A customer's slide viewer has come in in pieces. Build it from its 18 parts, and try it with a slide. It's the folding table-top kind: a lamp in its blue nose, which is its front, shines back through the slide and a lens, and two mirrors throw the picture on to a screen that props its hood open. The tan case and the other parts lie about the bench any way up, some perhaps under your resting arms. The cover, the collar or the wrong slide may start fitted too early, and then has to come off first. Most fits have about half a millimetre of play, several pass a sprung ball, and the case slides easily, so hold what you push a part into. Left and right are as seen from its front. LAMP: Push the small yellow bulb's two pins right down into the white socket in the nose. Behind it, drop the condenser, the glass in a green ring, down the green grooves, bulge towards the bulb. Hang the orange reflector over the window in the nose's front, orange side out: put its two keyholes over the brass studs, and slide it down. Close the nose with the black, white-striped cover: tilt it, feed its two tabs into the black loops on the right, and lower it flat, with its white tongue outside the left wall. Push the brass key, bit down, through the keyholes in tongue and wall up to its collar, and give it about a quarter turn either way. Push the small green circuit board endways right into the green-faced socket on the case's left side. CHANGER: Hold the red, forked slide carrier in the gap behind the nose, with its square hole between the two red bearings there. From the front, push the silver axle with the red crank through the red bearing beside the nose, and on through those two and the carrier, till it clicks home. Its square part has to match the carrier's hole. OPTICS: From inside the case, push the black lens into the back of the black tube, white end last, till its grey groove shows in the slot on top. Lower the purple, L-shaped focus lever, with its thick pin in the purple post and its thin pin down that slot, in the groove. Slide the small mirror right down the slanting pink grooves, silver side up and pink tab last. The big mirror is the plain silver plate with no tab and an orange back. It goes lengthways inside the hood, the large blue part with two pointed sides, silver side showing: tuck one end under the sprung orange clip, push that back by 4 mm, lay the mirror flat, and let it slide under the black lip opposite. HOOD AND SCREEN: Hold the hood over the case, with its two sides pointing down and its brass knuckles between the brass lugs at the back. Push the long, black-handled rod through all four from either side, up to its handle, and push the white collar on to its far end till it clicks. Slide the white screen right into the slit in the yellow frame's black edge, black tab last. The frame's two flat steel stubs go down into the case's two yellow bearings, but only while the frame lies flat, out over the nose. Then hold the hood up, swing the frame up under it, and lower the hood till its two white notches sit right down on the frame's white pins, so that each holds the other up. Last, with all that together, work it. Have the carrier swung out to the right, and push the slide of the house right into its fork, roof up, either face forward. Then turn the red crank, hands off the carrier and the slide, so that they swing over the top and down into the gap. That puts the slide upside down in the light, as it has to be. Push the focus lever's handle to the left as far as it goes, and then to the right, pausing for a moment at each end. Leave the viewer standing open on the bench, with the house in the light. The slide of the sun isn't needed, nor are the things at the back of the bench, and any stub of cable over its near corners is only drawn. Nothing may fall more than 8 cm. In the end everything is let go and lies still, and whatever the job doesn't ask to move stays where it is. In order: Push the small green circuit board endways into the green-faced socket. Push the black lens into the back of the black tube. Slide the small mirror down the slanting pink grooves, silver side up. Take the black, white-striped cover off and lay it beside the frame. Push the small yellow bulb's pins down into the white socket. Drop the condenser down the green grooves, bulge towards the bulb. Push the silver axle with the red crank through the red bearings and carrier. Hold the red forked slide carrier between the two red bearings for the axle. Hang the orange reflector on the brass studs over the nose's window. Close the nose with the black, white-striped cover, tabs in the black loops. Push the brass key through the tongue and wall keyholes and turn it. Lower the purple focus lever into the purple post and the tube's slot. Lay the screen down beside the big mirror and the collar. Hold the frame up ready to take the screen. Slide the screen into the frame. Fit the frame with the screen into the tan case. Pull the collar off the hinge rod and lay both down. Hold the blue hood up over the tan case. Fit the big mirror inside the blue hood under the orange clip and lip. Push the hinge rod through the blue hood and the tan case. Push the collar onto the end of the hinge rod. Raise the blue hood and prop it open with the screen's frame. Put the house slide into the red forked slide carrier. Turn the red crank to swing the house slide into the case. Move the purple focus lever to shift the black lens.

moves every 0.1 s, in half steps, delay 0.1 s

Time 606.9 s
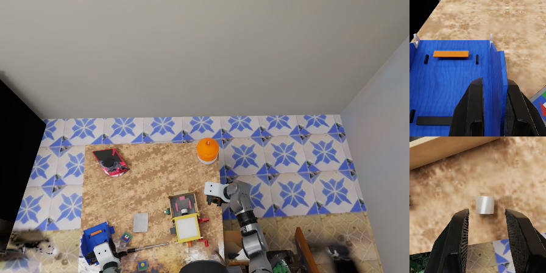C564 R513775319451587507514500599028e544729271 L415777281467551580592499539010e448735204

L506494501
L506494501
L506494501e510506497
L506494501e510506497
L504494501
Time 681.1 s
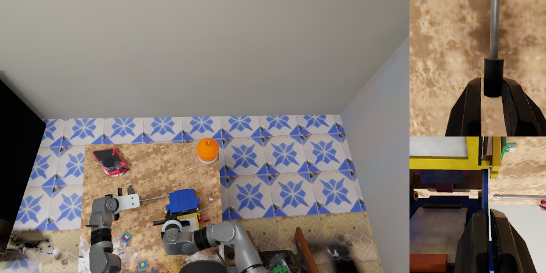C564 R475763305486571569402500480003e522713277 L432774313523594527521522405013e434719256

hold
R500500500500502500498
R500498500
L504502501501502496490
L508502501501504496490
L506500501
L504496503
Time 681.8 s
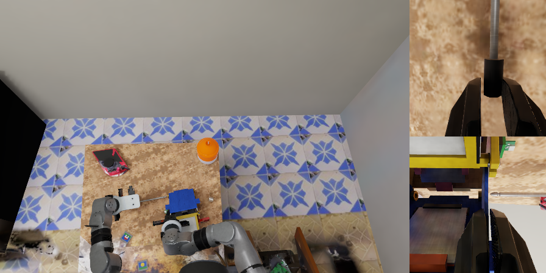C564 R474763305486571569402500480003e522713277 L433775312525593526520521404013e434720257

L502496502
L500496502
L499496504
hold
hold
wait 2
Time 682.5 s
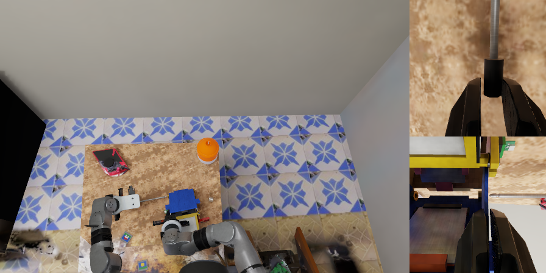C564 R474763305486571569402500480003e522712277 L433774313525593526520522404013e434720257

hold
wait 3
L504502499
L508502499
L508502499
L508502499
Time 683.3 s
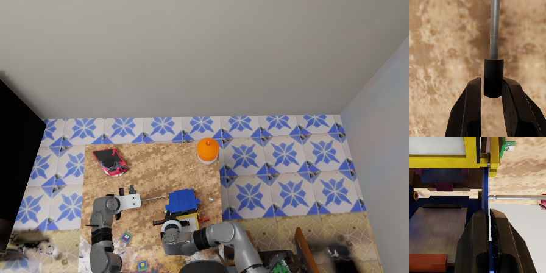C564 R474763305486571569402500480003e522712277 L434774313525593526520522404013e434720257

L510502501
L508502501
L510502501
L514502502
L516500502
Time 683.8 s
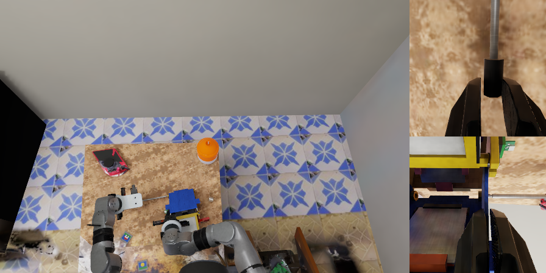C564 R474763305486571569402500480003e522712277 L436774313525593526520522404013e434720256

L516500502
L512500502
L514502502
L516502502
L518502503
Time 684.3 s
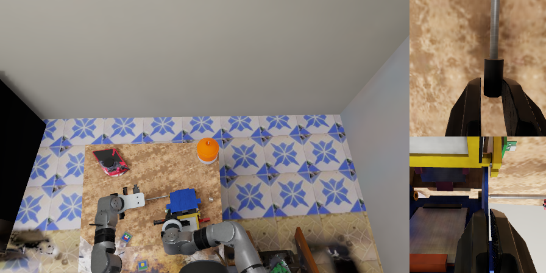C564 R475763305488571570402501482003e522712277 L437774314524593526521521405013e434720256

R496500499 L520502503
R494500497 L521502505
R494500497 L500500500500500500490
L500500500
L494498499
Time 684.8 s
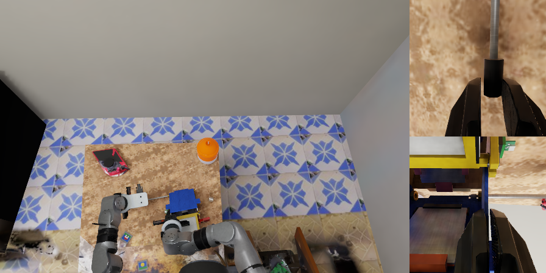C564 R474763305487571569402500481003e522713277 L440774314525593526520521404013e435721256

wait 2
L496500501
L496500501
L500498502
L506498503
L510498503
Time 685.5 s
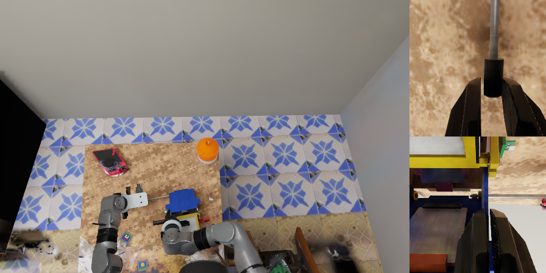C564 R474763305487571569402500481003e522713277 L440774314525593526521521404013e435721256

L510498503
L512500504
L514500504
L516500504
L515500506
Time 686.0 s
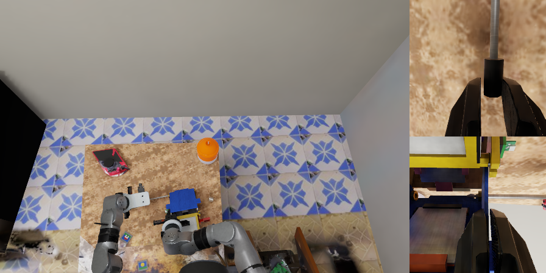C564 R475763305487571570402500481003e522713277 L442774314524594526521521405013e435721256

L515500506
L515500506
L519500507
L517500507
L517498507
